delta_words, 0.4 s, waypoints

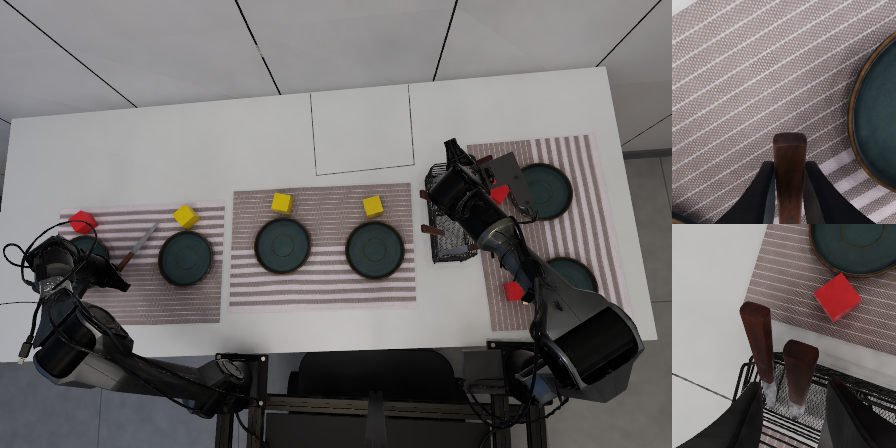R 194 792 242, 32 88 35, 37 23 -90, 34. L -621 910 64, -14 99 -9, -87 -8 49, 15. Camera 979, -9 98 19, 100 9 0

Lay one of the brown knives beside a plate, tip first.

R right 5 down 9 away 2 tipnear 2 cw 1 close 1 L right 38 down 26 near 19 tipaway 9 ccw 16 tipright 6 close 5
